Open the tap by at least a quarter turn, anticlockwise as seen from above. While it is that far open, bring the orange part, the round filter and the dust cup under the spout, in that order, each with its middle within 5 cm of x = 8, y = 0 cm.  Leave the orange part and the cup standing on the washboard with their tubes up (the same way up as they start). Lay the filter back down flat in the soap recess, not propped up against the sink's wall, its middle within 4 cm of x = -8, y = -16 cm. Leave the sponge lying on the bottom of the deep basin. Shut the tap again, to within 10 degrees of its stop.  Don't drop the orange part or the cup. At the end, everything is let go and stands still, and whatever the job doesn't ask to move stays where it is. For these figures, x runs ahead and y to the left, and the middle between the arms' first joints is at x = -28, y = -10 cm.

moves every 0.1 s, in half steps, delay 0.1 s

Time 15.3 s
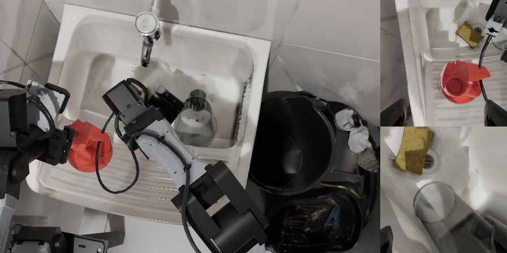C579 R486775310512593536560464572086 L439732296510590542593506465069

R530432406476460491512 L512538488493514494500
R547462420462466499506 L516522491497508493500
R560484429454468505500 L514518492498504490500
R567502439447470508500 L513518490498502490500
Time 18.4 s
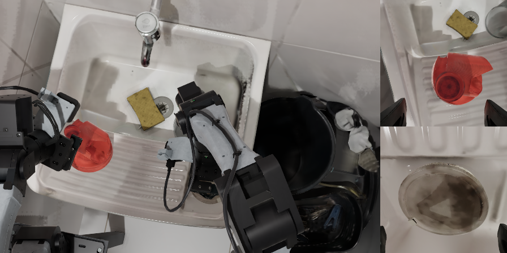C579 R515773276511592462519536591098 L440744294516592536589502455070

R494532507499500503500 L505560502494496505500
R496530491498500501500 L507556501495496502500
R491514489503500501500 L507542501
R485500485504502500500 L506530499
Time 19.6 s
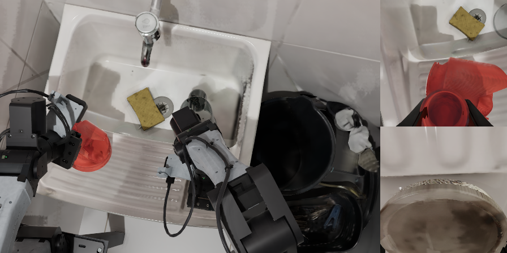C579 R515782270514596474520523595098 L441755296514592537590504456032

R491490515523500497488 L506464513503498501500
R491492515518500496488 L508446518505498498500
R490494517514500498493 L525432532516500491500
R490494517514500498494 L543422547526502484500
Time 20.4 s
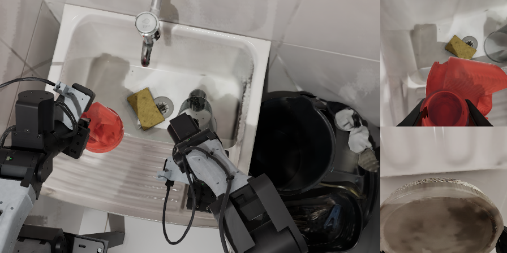C579 R515781269515597479521518596092 L449747304521584551589505454032

R463434536518498505500 L582506542526498480500
R468428532518498507500 L581504545526496480500
R482450513511498504500 L579500539524500480500
R491472500503498503500 L577498531522506481500
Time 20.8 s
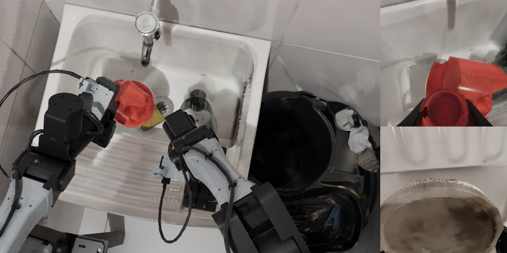C579 R513775270515597480520517596092 L464746313533567566588505452032

R489484500 L553498525516504486500
R488486503503498503500 L532498518509502491500
R487486506 L516500511504498494500
R486488508506498504500 L512500503
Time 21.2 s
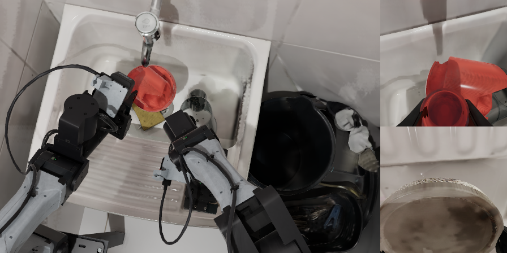C579 R514774269515596478521519596092 L471745318539557572586504450032

R485488511506498504500 L511502500
R487488510506498504500 L511502500
R485488511508498503500 L511500500
R487488510508498503500 L511500500
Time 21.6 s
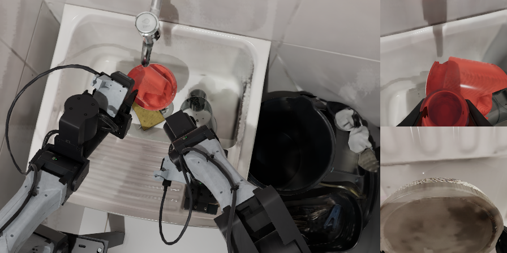C579 R514774269515596478521519596092 L472745318540556573587503450032

R487488510506500504500 L507500501
R490490511506500504500 L503498503
R491492510 L503496501
R496496506 L503494503
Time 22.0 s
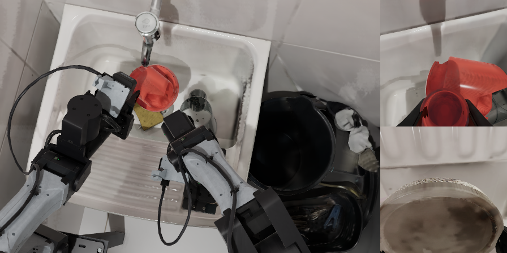C579 R512773269515597479519518596092 L472746318540556572587503450032

R497498503 L502494504
L502494504
L501494502
L501496502
L502494504
L501494502
L501496502
L501496502
L501496502
L501496502
L501496502
L501496502
L501496502
L501496502
L501496502
L497474503504504500500
L493454503506508499500
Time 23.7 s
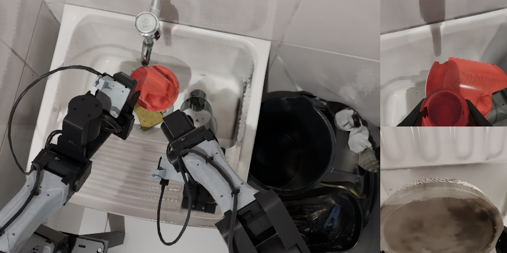C579 R512772269514597480519517597092 L473746318540557572587502451032

R500498504501502502500 L472450491500506504500
R500496509502504504500 L454452476492504508500
R493486527508512512500 L437468456482502513500
R485478546513518520500 L425480446475502518500
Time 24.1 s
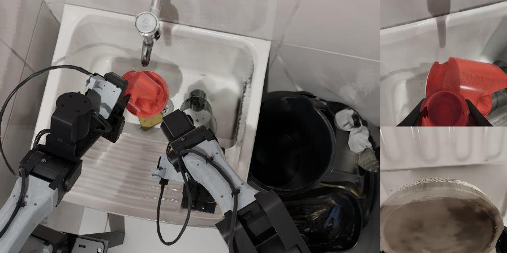C579 R512772270513597480519517597092 L468742315537562569587503450032

R476460570521528532500 L419488442471502519500
R470448581525534541500 L419490440471502519500
R465450583525538546500 L426498441472504517500
R461460579523540547500 L433504442473504514500
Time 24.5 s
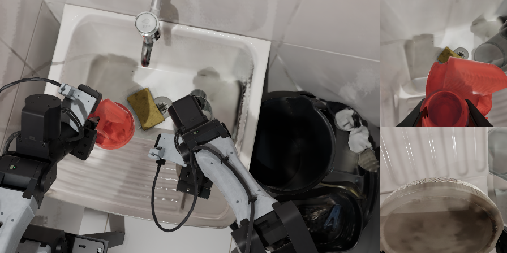C579 R507765281494600495530507595092 L451743301524582551589503454032

R458488569519542546500 L452530447474504510500
R459512560514544546500 L467552447476504504500
R458532549510542546500 L486556464485506500500
R455546546507542545500 L495564469486504498500
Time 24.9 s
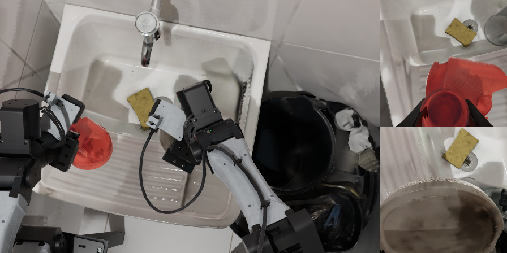C579 R497761297467592520546498589092 L442746295517589541589504455032

R449540562511542545500 L503558477488504497500
R448542571512540543500 L504550479489502494500
R456536559510534537500 L503544477487502495500
R459532545507526534500 L502536475488500497500
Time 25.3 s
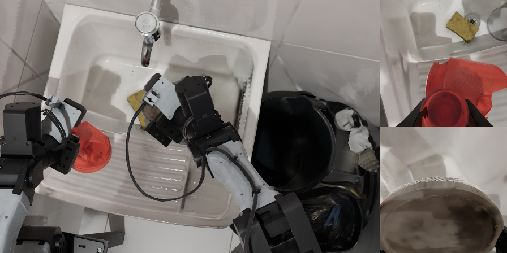C579 R488758313449574545562495579092 L441751294517590540589504454032

R480536518498518521500 L500532476488498499500
R496542502491512509500 L498530477489496500500
R507546490489508500500 L497530477489496500500
R510548489489506496500 L497530477489496500500
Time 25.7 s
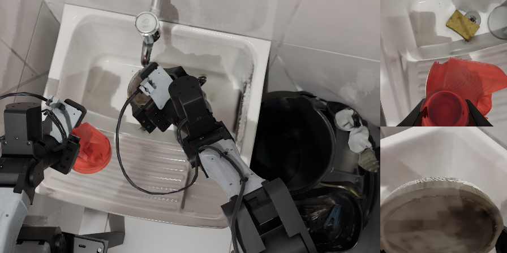C579 R481755320441559556569499573092 L441752294516590540589504454032

R512552488489504494500 L498530477488498499500
R514554487489504494500 L498530477488498499500
R514554487488504492500 L498530477488498499500
R514554487488504492500 L501522482491498500500
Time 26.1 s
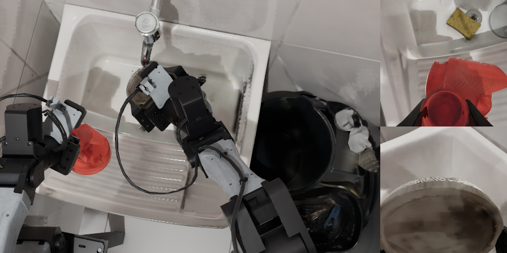C579 R480755320441558556569500572092 L441754293516591538589504455032

R513546490490502493500 L500512489
R510528493496502495500 L499508492
R506512499 L499508492
R503502503 L501508493
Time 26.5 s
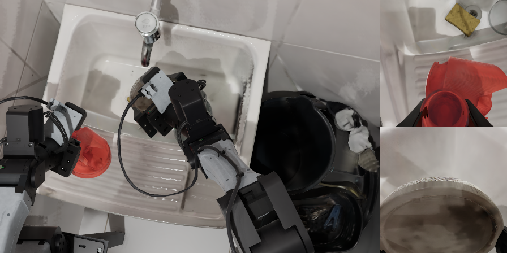C579 R482761318443562553569502572092 L441755292516592537589503455032

R502498504 L501508493
R502498504 L499508492
L499508494
L499508494
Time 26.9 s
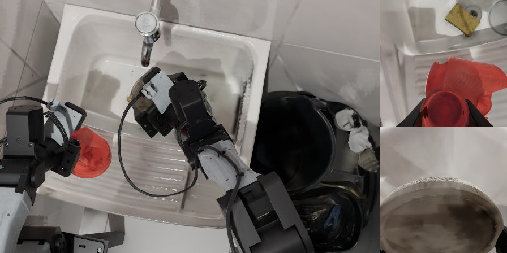C579 R482761319443562554570502572092 L441755292516591537589503455032

L499508494
L499508494
R504482498503494497500 L499502498498500501500
R505464498506486493500 L499498503500500500500
R518450487503480483500 L500490509503500501534
R525424487506474480500 L498484516505500502534
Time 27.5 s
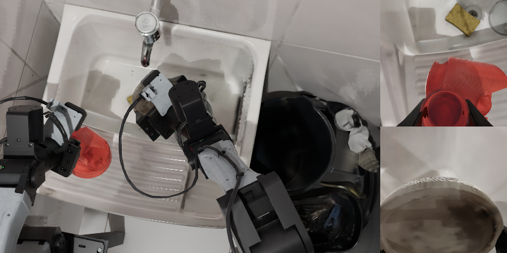C579 R483763317445566551569501573092 L441755292516591537589503455032

R540412482504472470500 L497466517510500502518
R552418475502470460500 L497450517512500503500
R557440457496466456500 L495420518516498502500
R559456452492464453500 L492392526522496499500
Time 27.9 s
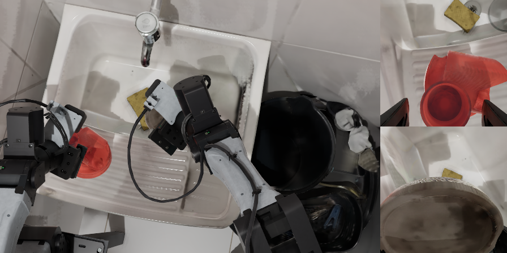C579 R492761306457585531557499582092 L441755290515593534590502456065

R559480445487462451500 L487360534527488497500
R554496443484460450500 L482344534531480495500
R555508442482460451500 L479330542534472493500
R555520442480460450500 L476324546539468494500
